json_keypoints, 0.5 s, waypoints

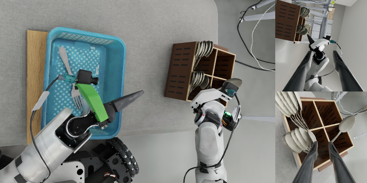R 274 -347 180, 52 -65 -55, -52 -76 40, 19. L 278 -56 235, 40 -92 0, 16 6 98, 35. Camera 312 193 716, -5 -47 -88, -1 -88 48
{"right": {"points": [211.3, -268.9, 246.1, 284.6, -332.2, 172.4, 264.0, -361.9, 188.0]}, "left": {"points": [230.4, 54.0, 235.1, 282.3, -54.4, 261.7, 273.5, -57.9, 207.5]}}

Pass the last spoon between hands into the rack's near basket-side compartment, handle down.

{"right": {"points": [169.6, -243.1, 304.6, 248.6, -298.3, 226.9, 216.9, -344.4, 251.2]}, "left": {"points": [231.0, 53.8, 235.9, 283.0, -54.8, 261.9, 274.2, -58.0, 207.6]}}
